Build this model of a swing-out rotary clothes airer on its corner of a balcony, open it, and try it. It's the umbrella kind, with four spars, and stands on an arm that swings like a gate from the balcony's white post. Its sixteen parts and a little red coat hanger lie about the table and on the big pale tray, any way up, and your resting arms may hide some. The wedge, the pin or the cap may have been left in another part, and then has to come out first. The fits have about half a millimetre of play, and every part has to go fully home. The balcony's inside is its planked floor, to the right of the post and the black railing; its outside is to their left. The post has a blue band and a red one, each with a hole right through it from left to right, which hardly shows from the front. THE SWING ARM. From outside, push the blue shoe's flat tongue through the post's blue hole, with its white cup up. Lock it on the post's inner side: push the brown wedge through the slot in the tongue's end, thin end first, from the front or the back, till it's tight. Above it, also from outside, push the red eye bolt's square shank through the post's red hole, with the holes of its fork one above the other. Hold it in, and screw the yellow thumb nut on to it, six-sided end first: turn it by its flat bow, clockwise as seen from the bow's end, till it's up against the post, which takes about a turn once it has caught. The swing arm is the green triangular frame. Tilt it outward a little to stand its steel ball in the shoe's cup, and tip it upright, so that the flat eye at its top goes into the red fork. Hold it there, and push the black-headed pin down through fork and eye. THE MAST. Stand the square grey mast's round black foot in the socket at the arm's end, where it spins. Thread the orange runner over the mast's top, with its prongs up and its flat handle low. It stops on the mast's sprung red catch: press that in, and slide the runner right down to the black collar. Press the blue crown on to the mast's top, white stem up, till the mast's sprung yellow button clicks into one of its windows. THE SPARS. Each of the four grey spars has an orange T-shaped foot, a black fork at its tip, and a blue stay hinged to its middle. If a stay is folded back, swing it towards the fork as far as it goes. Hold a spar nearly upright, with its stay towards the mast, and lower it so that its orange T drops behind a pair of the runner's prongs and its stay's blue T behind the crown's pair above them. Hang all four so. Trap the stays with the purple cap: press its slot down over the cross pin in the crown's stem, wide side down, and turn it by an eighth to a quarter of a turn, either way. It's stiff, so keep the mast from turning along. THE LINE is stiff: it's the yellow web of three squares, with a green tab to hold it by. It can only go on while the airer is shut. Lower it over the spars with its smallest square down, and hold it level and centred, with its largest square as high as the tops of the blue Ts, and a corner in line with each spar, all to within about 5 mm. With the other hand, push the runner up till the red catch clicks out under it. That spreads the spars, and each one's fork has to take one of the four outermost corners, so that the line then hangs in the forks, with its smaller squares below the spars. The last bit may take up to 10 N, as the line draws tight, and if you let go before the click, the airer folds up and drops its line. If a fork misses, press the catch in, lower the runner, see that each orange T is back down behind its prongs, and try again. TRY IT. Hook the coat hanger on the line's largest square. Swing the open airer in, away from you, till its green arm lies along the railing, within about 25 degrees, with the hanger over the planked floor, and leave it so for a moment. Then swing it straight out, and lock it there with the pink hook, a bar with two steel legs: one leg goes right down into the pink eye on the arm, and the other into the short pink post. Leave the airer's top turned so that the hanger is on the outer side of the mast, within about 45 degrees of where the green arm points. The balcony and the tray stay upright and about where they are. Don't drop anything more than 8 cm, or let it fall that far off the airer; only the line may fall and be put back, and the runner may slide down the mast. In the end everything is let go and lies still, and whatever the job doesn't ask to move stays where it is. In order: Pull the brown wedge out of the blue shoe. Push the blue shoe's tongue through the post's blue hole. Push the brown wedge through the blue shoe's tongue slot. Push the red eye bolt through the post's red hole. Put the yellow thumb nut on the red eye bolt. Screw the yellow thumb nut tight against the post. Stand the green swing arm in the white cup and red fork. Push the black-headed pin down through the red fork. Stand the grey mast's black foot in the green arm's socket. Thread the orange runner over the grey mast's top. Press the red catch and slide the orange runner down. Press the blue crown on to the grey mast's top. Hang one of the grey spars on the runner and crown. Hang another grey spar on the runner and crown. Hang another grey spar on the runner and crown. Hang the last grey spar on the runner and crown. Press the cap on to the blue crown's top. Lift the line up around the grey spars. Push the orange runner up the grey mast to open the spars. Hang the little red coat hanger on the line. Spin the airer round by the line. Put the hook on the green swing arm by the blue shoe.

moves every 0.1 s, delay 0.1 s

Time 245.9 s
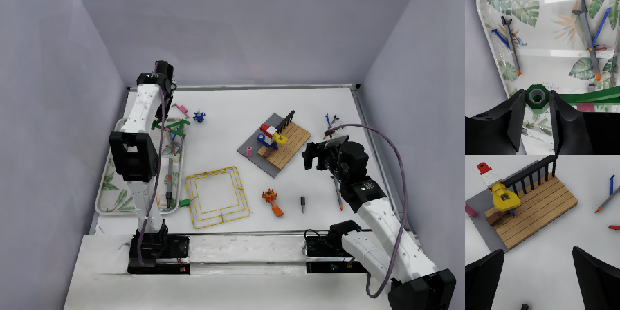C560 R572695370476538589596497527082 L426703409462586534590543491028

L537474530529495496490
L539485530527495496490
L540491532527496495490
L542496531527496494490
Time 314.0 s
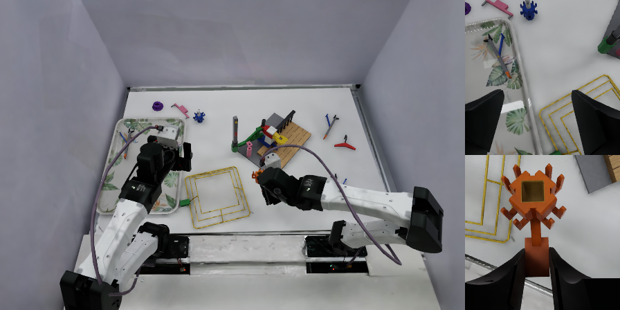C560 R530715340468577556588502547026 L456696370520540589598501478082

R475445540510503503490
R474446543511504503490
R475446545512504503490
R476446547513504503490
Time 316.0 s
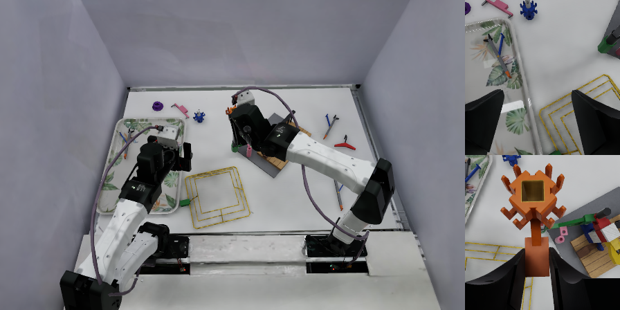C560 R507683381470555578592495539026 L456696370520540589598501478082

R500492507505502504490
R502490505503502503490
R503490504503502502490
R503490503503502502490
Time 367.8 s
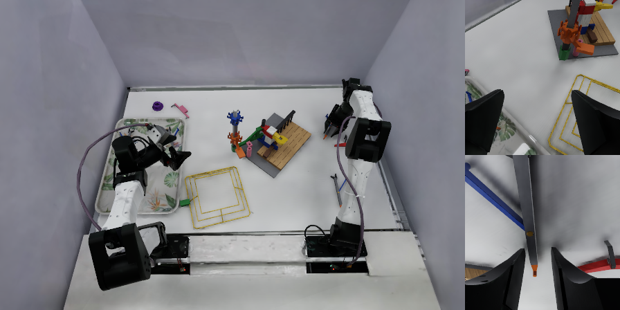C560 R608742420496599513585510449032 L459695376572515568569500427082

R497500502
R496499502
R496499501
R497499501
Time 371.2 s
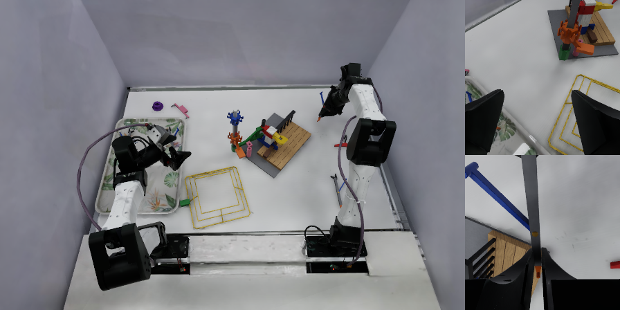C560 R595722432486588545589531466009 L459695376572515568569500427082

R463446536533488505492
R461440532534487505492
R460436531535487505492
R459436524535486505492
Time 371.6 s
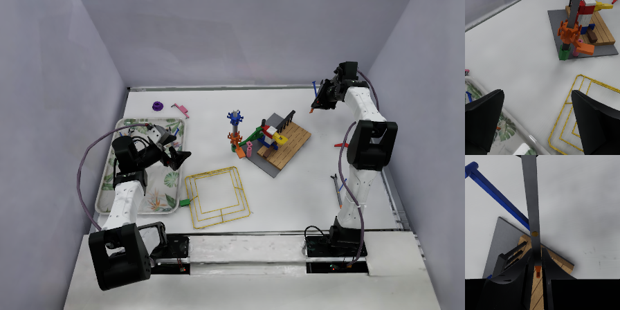C560 R586713438477575562589542482009 L459695376572515568569500427082

R459436520535486505492
R459434515535485504492
R459431511535485504492
R458430506535485504492
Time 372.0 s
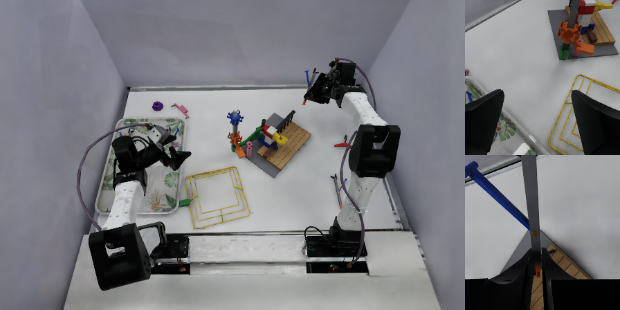C560 R575702440466557575588548503009 L459695376572515568569500427082

R458429501535485504492
R459429495535484504492
R460429491535484504492
R462430485535484503492
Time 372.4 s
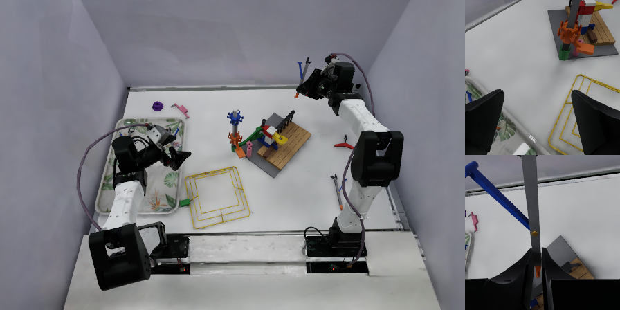C560 R565690438454537581584548526009 L459695376572515568569500427082

R462431480535484503492
R459441477533483503492
R456450476531482503492
R464461482525486503492
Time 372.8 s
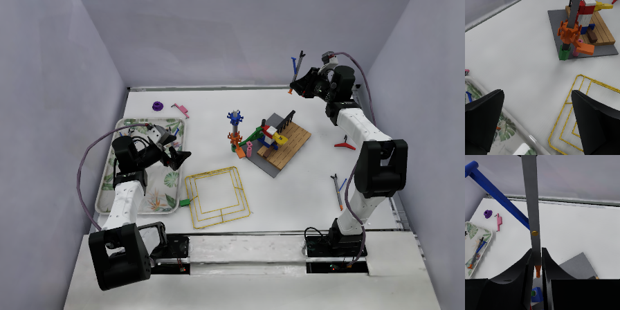C560 R555678432442516580577542548009 L459695376572515568569500427082

R462475485521486503492
R460484488518486503492
R457489487517486503492
R453498488514485503492
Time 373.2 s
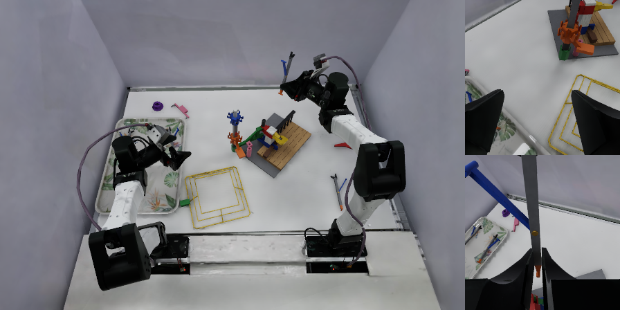C560 R544675426431503573569536563009 L459695376572515568569500427082

R454509490511485503492
R456517493508486503492
R457523490506487503492
R457521487505487503492
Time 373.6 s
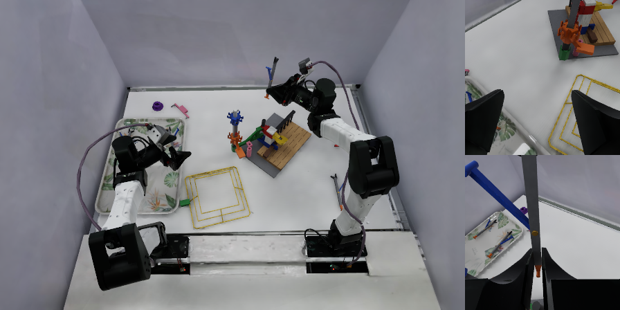C560 R531677422422496562558531575009 L459695376572515568569500427082

R459517484506487504492
R459516482506487504492
R461518481506487504492
R462519480505487504492
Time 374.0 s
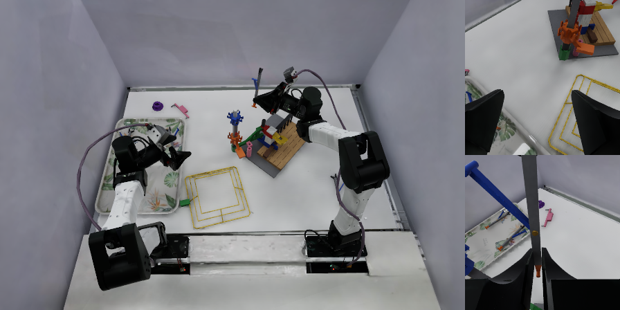C560 R520684417414494551548529583009 L459695376572515568569500427082

R466519479504489504492
R471517479504491504492
R477514480504493503492
R481511484504494503492
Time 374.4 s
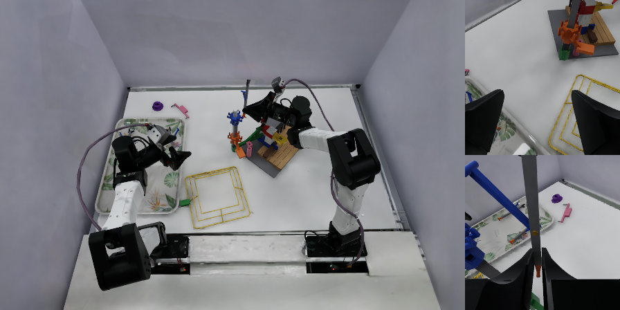C560 R511690410409492542538529588009 L459695376572515568569500427082

R485509487503496503492
R488509489502498503492
R491510491
R492509492
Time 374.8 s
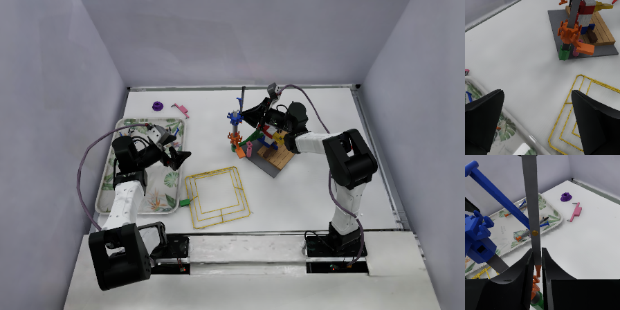C560 R507692405408490537534527590009 L459695376572515568569500427082

R492508494
R493507495
R493507495
R494505497
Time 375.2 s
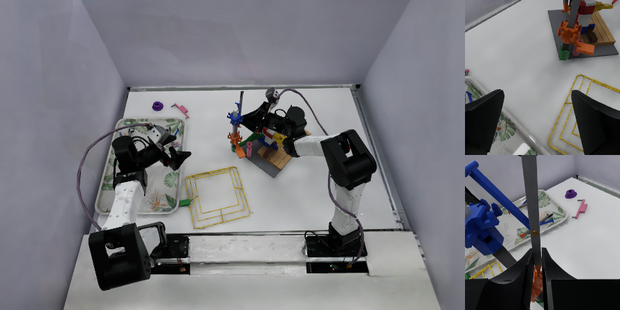C560 R506694402407490536532527591009 L459695376572515568569500427082

R495503500
R495501502502502502492
R496500503502502502492
R496501503
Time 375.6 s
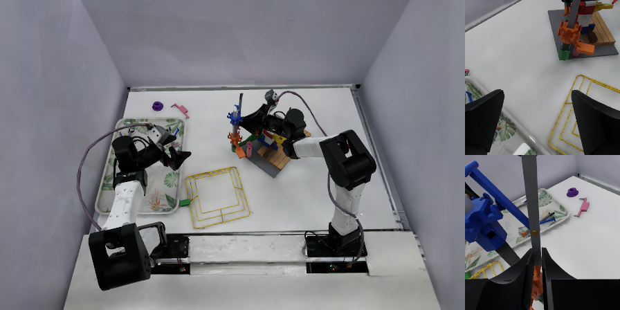C560 R506695401407490536532527591009 L459695376572515568569500427082

R496501503
R496502503
R497503503
R499502502
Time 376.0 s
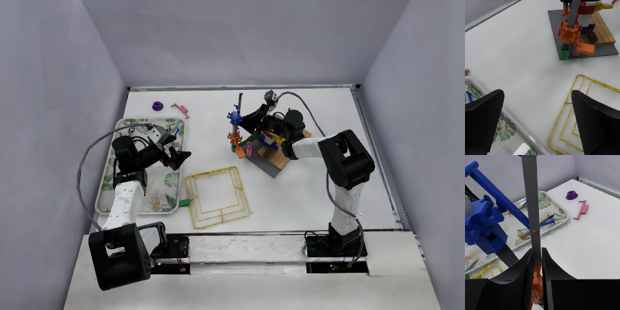C560 R505695401408488537533526591009 L459695376572515568569500427082

R500499502
R500497501
R500497500
R500498500
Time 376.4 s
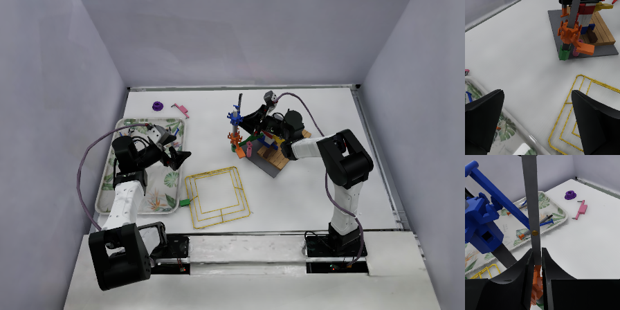C560 R505696402408488537533526591009 L459695376572515568569500427082

hold
hold
R500498500
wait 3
R502499499
R504499498500499502492
R503501498
R502503497
R502506497
R502508498
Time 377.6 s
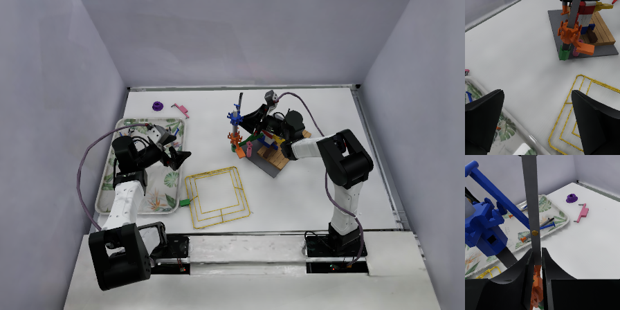C560 R505694402408486537532526591009 L459695376572515568569500427082

R502509498
R502510498
R502509498
R502510498
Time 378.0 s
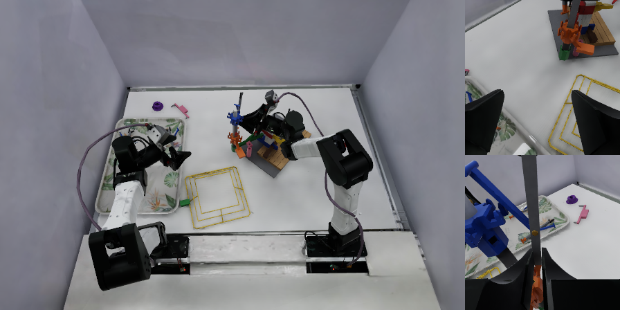C560 R505694402408485537532526591009 L459695376572515568569500427082

R502509498
R502507498
R502504499
hold
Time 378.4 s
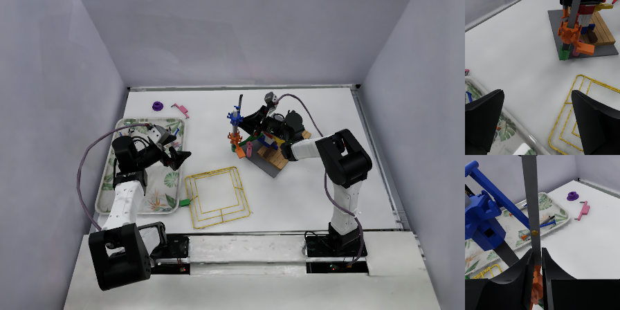C560 R505696401408486536532527591009 L459695376572515568569500427082

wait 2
R501500499
R502501499501500500492
R502501499
R502499500
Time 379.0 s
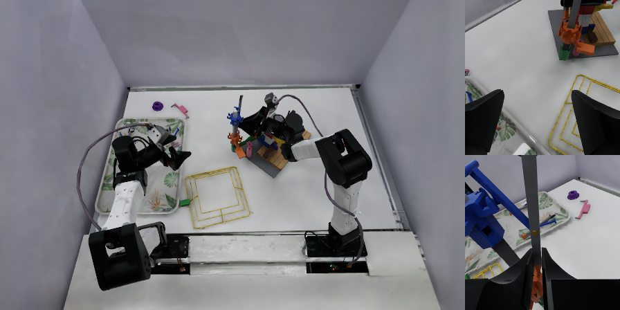C560 R505697400408486536532527591009 L459695376572515568569500427082

R502499501
R502499501
R501499501
hold
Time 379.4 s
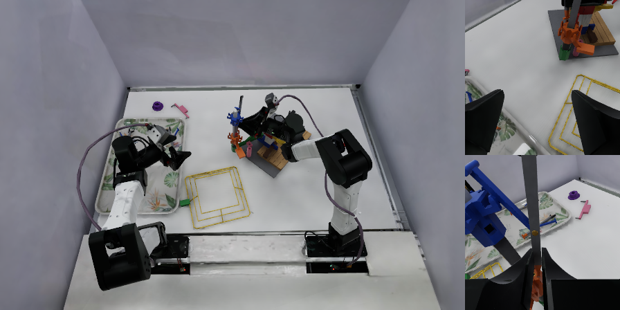C560 R505697400408486536531527591009 L459695376572515568569500427082

hold
hold
R500502501
R500505500501502499492
R500507500
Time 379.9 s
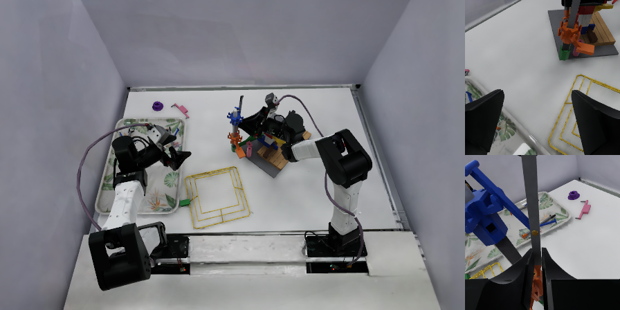C560 R505697400408486536531527591009 L459695376572515568569500427082

R500509501
R500508503
R500508504
R500508503
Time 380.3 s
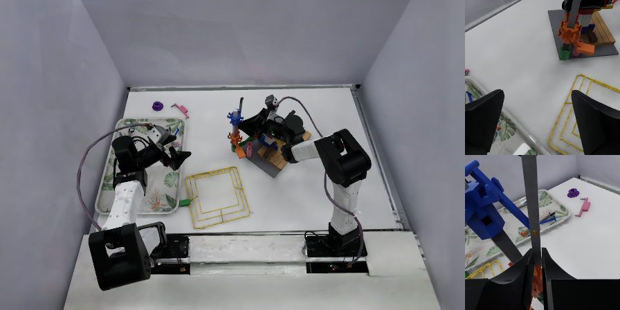C560 R506699400408486536532527591009 L459695376572515568569500427082

R499509503
R499511502
R500511502
R500508502
